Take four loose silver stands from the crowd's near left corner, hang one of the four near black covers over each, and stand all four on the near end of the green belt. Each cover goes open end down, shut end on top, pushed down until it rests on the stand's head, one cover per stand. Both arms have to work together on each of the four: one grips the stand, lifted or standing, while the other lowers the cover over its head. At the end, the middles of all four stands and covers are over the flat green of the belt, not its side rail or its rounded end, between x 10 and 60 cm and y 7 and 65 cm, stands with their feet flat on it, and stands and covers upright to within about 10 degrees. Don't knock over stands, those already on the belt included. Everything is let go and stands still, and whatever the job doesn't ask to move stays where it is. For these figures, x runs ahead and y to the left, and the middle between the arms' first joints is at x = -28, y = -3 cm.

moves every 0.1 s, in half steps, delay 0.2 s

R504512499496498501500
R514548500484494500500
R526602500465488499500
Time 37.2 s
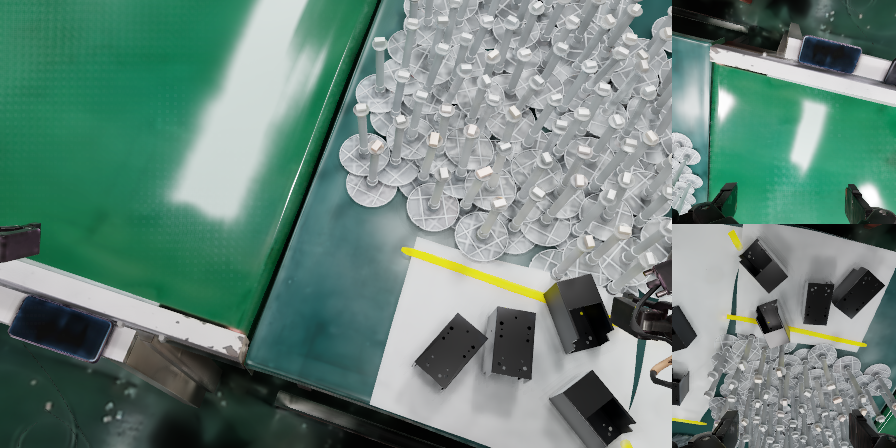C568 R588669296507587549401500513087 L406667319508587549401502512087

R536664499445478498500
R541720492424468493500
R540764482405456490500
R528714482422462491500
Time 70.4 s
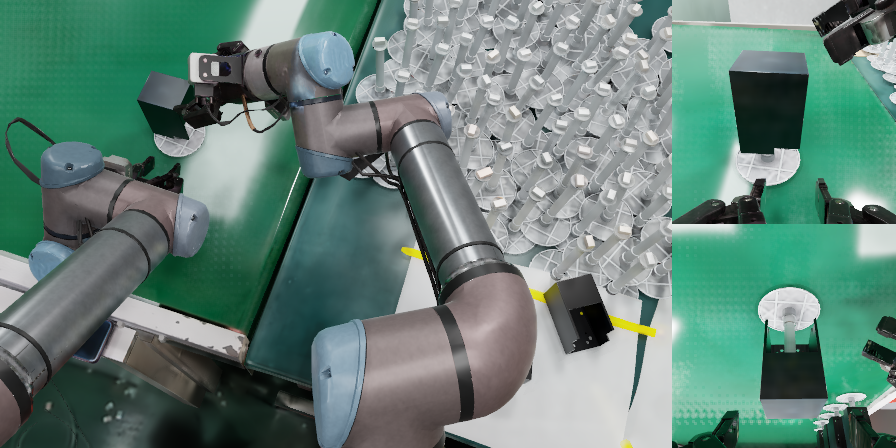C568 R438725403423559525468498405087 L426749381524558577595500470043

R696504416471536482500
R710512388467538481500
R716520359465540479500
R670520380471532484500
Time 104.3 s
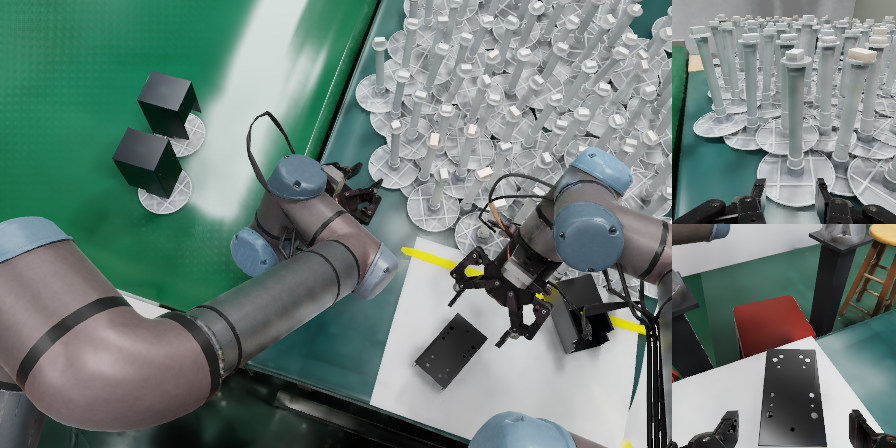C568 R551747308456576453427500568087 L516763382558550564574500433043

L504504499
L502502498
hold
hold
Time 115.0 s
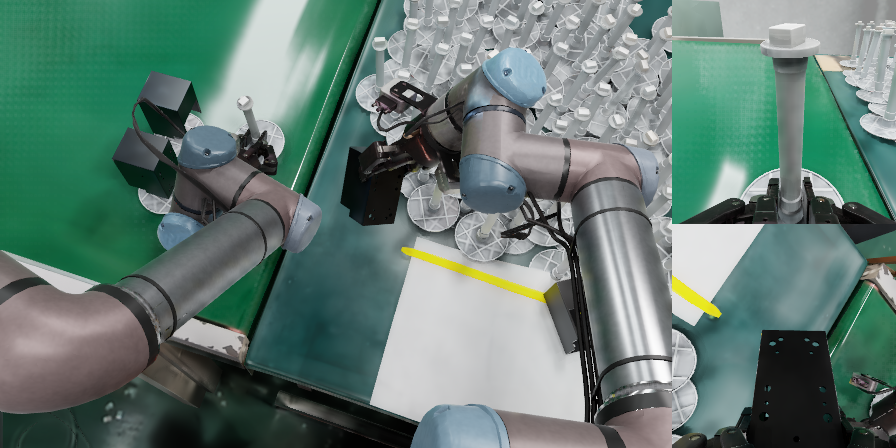C568 R513730368451587505417455469063 L465760402526550582595500470021

R338392609582432510490
R329384598584430510490
R315374590588426509490
R313372576588428509490
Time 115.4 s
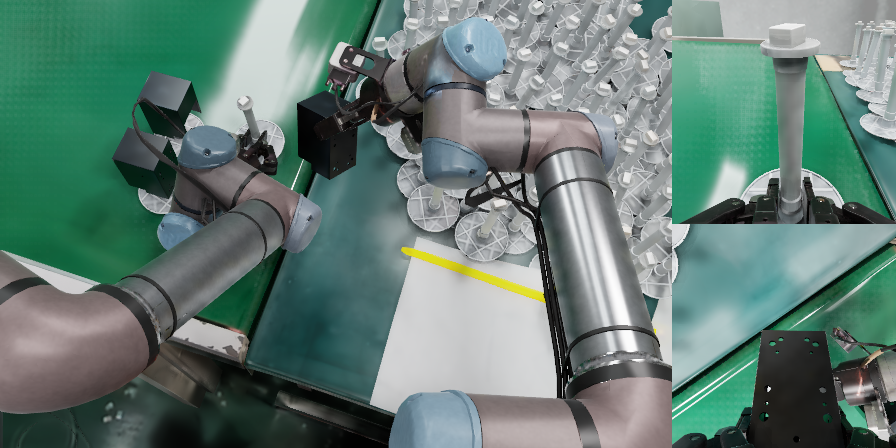C568 R495718384444581518433468434063 L465760402526550582595500470021

R329382558582434508490
R356400540568446506490
R392424524551460505490
R431450514533476503490
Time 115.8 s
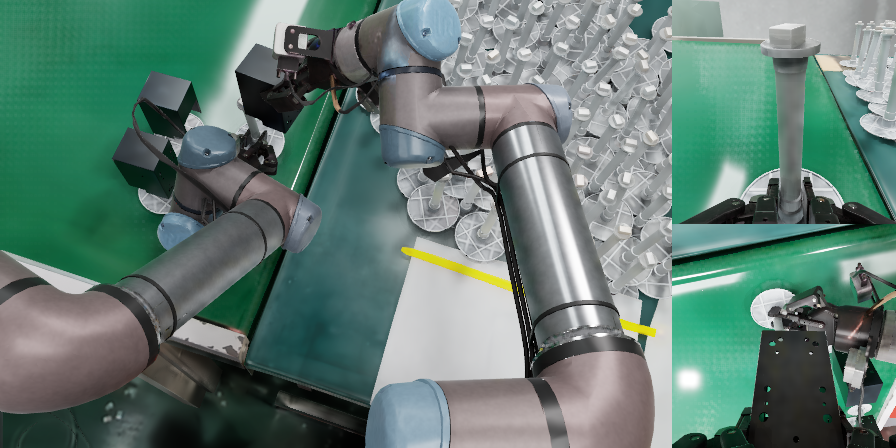C568 R473704393434570527457494410063 L465760402526550582595500470021

R461470508518486501490
R481484505510494501490
R490490503506496499490
R494494503
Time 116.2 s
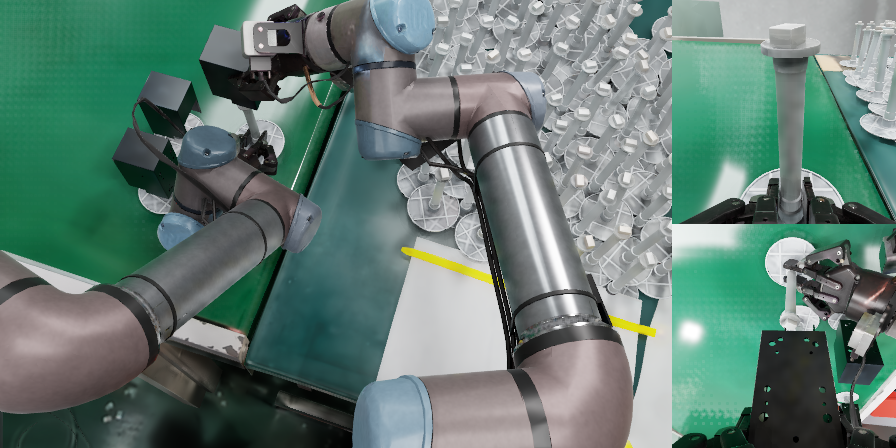C568 R463697396429564529469508405063 L465760402526550582595500470021

R498496502
hold
hold
hold
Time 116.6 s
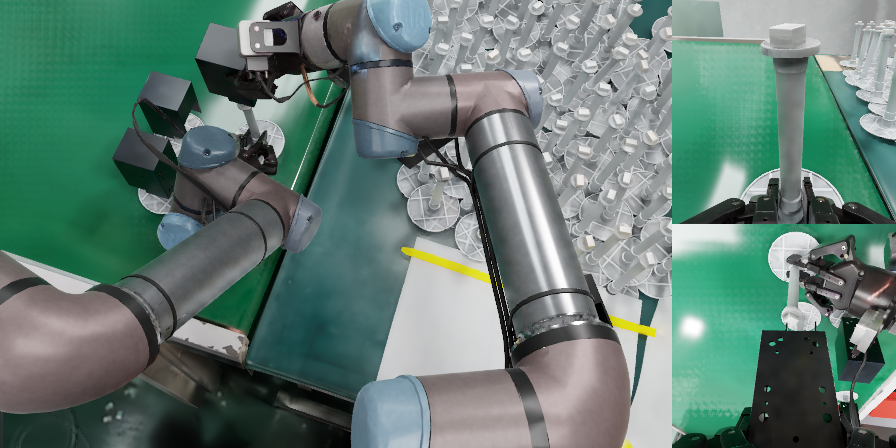C568 R462696396429564529470510405063 L465760402526550582595500470021

hold
R500504500 L500502500
R500508500 L500504500
R500516500 L500510500
R500524502 L500516500
R502534502 L500520500
R502538502 L500520500
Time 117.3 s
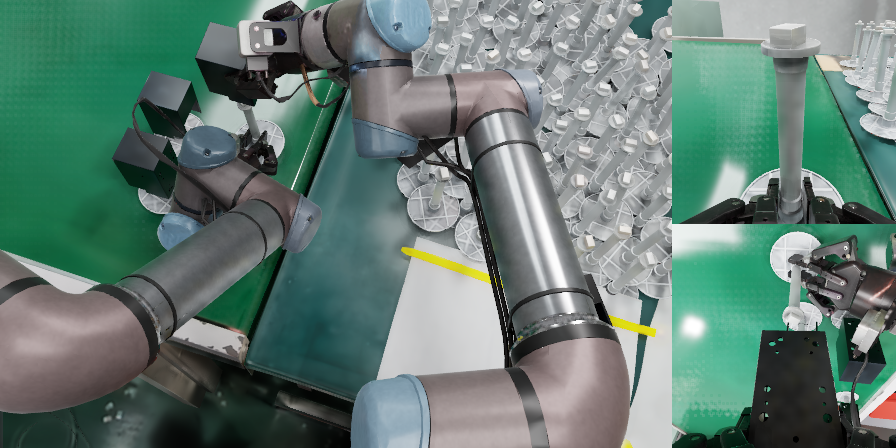C568 R462696396429564529470511405063 L465760402526550582595500470021

R503540504 L500518500
R503542504 L500516500
R503542504 L500514500
R501544504 L500512500
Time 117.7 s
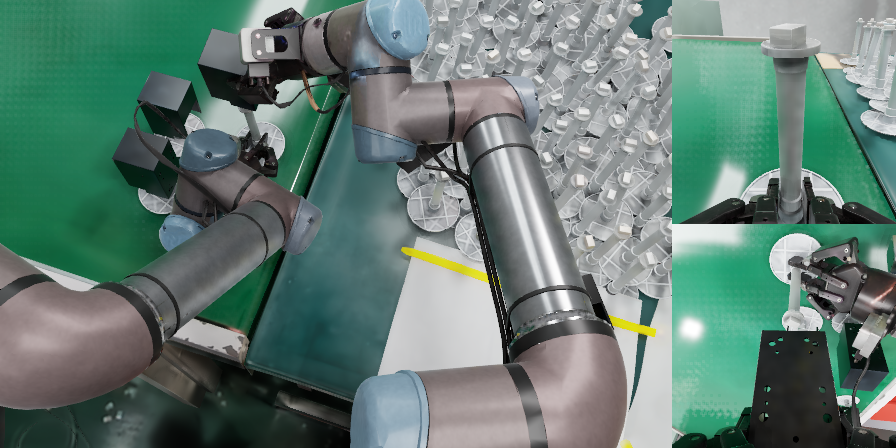C568 R462700397429564529470511405063 L465762402526550582595500470021

R501544504 L500510498
R501544504 L500510498
R503544504 L500510498
R503544504 L499510496
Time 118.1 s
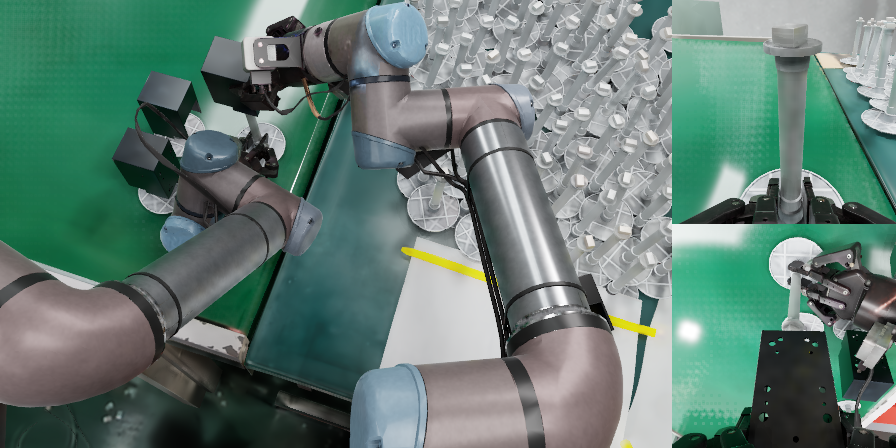C568 R462705397429564529470511405063 L465763402526550583595500470021

R503544504 L499508496
R503544504 L497508496
R503546506 L499506496
R503546506 L500506498
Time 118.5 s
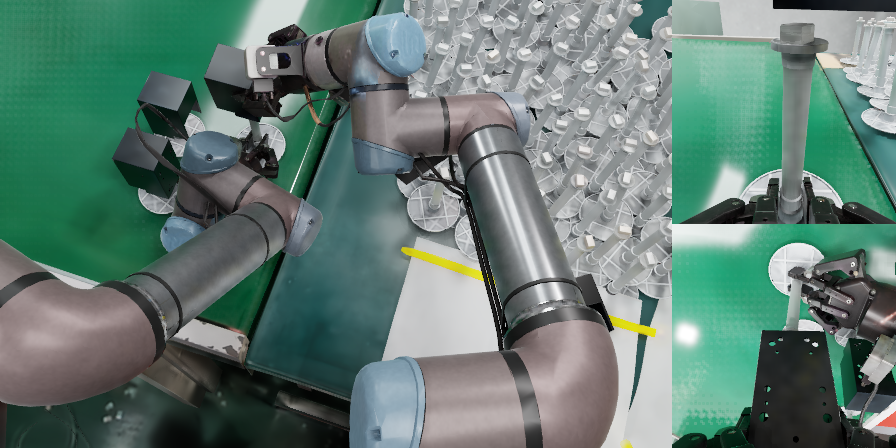C568 R463711398429564529470511405063 L465763402526550583595500470021

R503546506 L500506498
R505546505 L500506498
R505546505 L500506498
R505546505 L500506498
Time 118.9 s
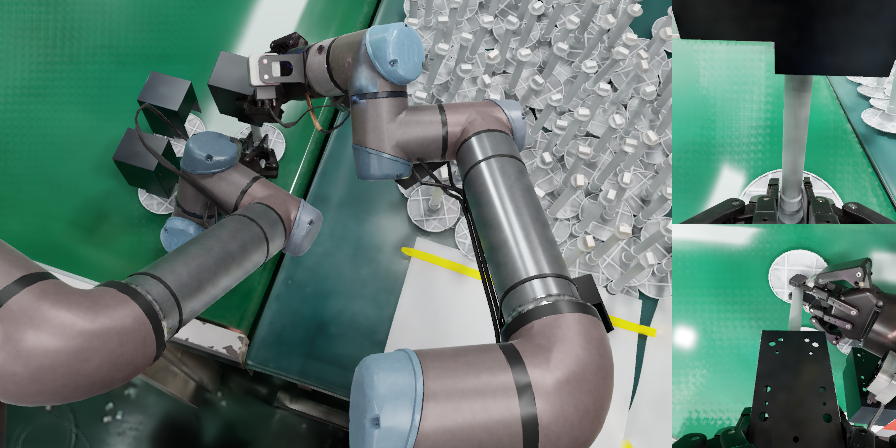C568 R463716398429564529470511405063 L465763402526550583595500470021

R503546506 L500506498
R503546506 L500506498
R503548506 L500504498
R503548506 L500504498
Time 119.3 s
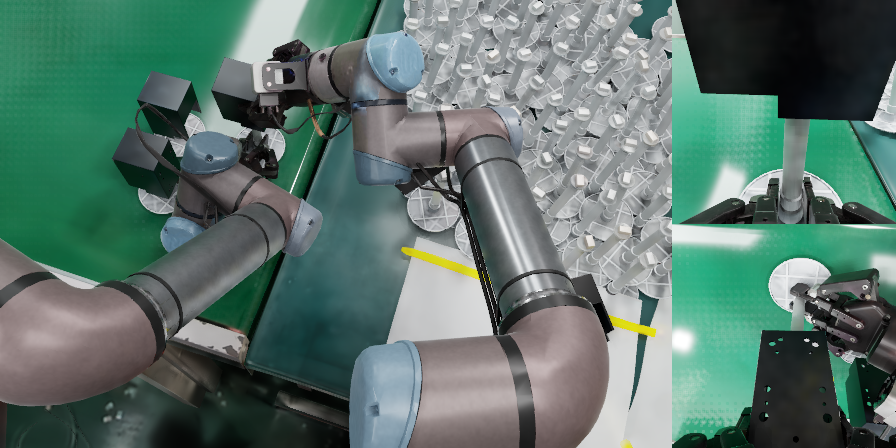C568 R463721399429564529470511405063 L465763402526550583595500470021

R503548506 L500504498
R503546506 L500504498
R505546505 L500504498
R505546505 L500504498
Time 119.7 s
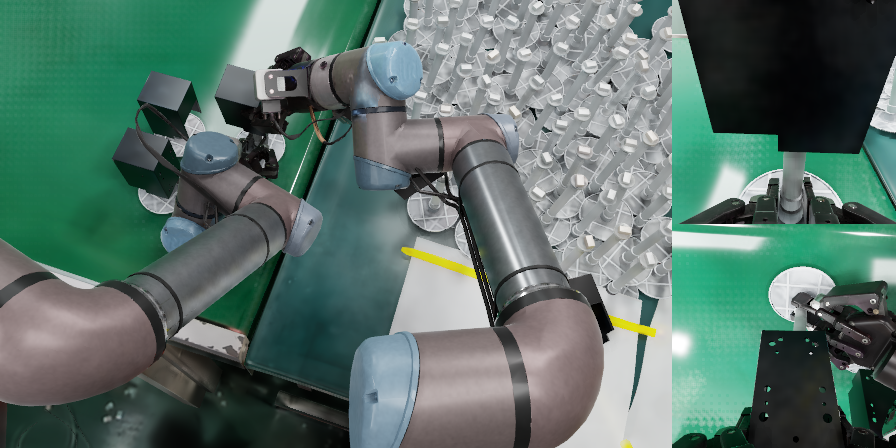C568 R464727400429564529470511405063 L465763402526550583595500470021

R505546505 L500504498
R503544506 L500504498
R503540504 L500504498
R503536504 L500504498
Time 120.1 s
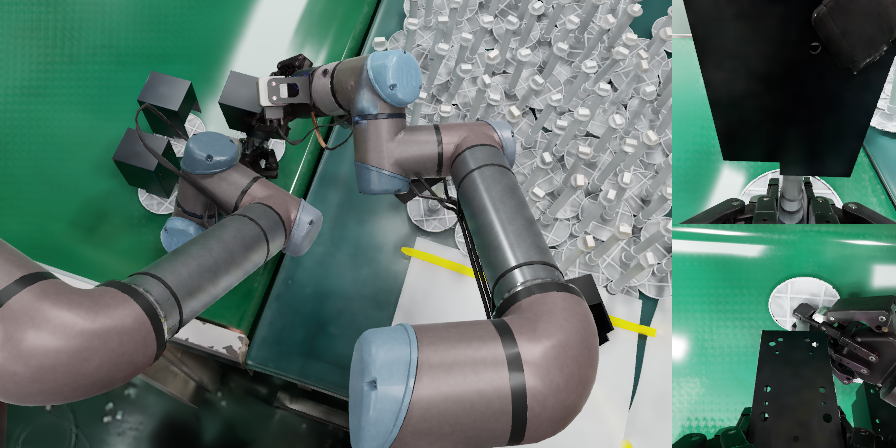C568 R464732401429564529470511405063 L465763402526550583595500470021

R502530502 L500504498
R502524502 L500504498
R500518500 L500504498
R500512500 L500504498
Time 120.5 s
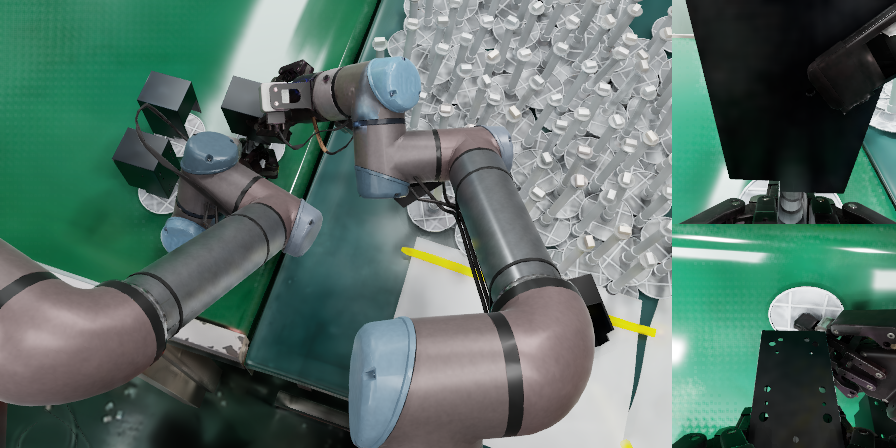C568 R464736401429564529470511405063 L465764402526550583595500470021

R500508500 L500504498
R500504500 L500504498
L500504498
L500504498
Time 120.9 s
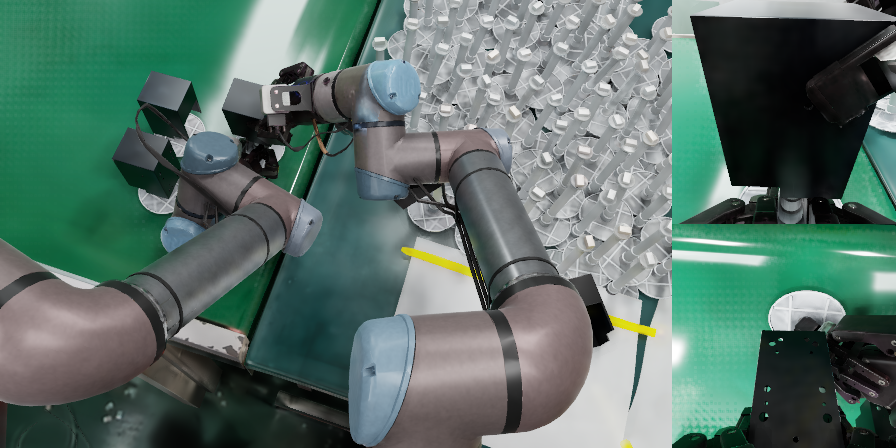C568 R464738402429564530470511405063 L465764402526550583595500470021

L500504498500500500523
L500504498500500500523
R500502498496500503490 L497502494498500500523
R499502496 L496502488496500501523
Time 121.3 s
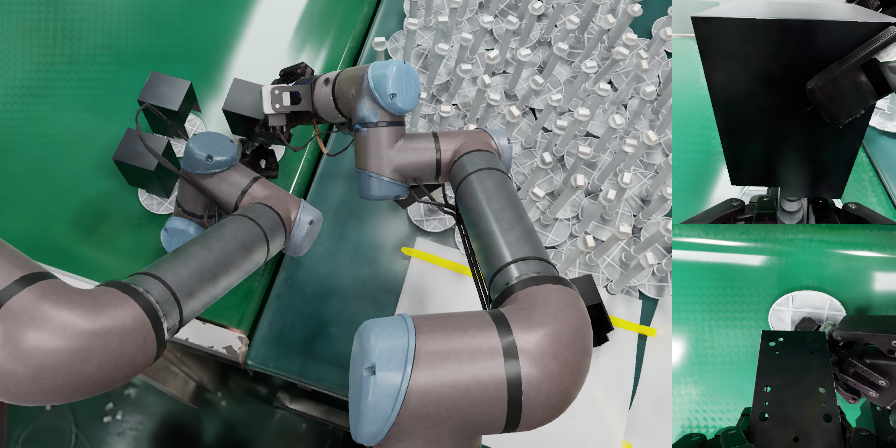C568 R464738402429564530470511405063 L465764402526550583595500470021

R499502494492500503490 L493500481492500501518
R499498492490500503490 L492496473490500501500
R497500492486500504490 L491492467488500504500
R497498492486500504490 L490492463486500504500
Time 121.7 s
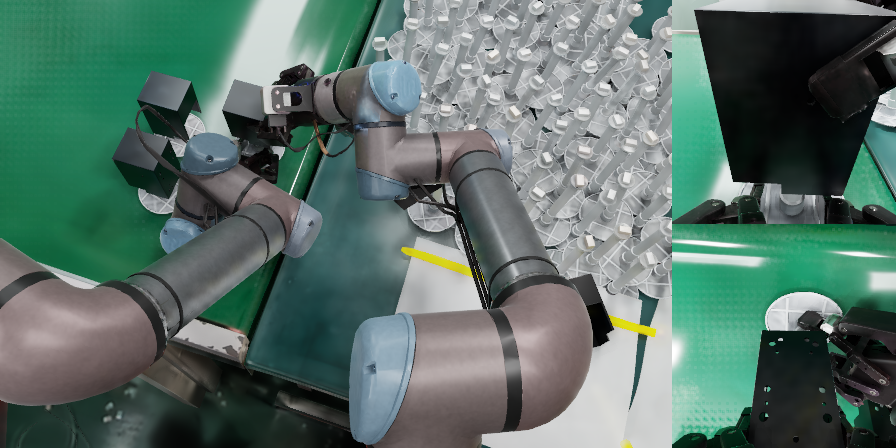C568 R464739401428564528470509405063 L464765401526552582595500470043

R497498492486500504490 L493492469490500503500
R497498494488500504490 L494490473492500501500
R499498496492500503524 L494488473
R500498498496500501524 L494486471
